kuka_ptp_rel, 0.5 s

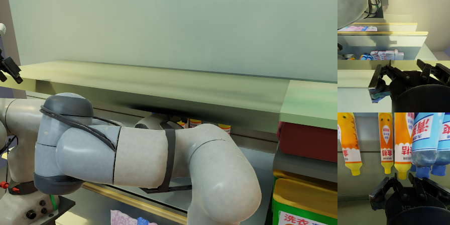R joints -59 -82 109 -146 29 212 67, 530 22 230, 99 8 -12, -7 100 1, 45. L joints 19 -90 35 -155 22 95 30, 133 523 398, 47 0 -88, -3 100 -1, 88. Camera -440 -424 600, 84 43 -32, 46 -89 0

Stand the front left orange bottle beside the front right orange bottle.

R: PTP_REL {A1 0.15, A2 -0.50, A3 0.08, A4 0.06, A5 0.22, A6 -0.20, A7 0.06}
R: GRIP(5.4)
